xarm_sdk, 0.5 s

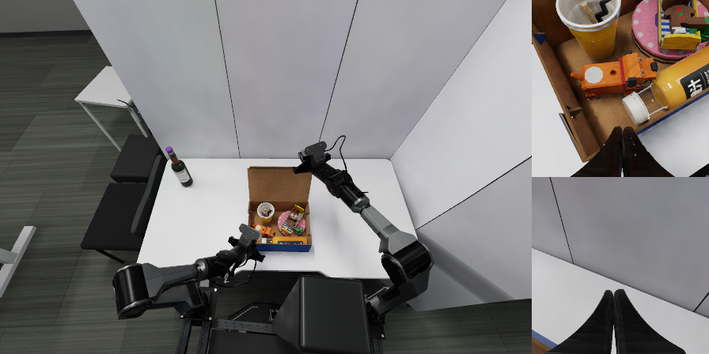R 465 -60 331, 80 42 -42, 46 -89 -1, 0. L 196 113 127, 53 -29 -80, -49 -87 0, 0. Camera -83 47 1022, 55 3 -84, 3 -100 -1
right.set_servo_cartesian([465.3, -60.0, 330.6, -178.8, -65.0, 26.5])
right.set_gripper_position(0)
left.set_servo_cartesian([196.1, 112.8, 126.7, -179.7, -37.3, -29.3])
left.set_gripper_position(0)

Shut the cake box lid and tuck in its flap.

right.set_servo_cartesian([477.1, -57.9, 323.8, -178.6, -66.2, 26.0])
left.set_servo_cartesian([194.4, 113.8, 122.8, -179.7, -36.7, -29.5])
